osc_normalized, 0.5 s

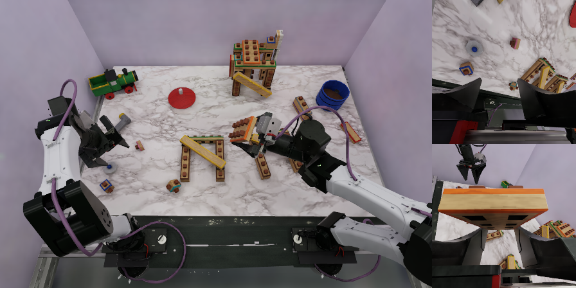R 260 -25 247, 40 92 -4, 86 -36 35, 63. L 254 377 133, 35 -8 -93, 58 -76 29, 86. Camera -107 49 848, 48 -1 -88, -1 -100 0

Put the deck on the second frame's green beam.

[0.193, 0.209, 0.006, -0.056, -0.215, -0.095, 0.48, 0.161, -0.306, 0.293, -0.311, -0.051, -0.132, -0.98]
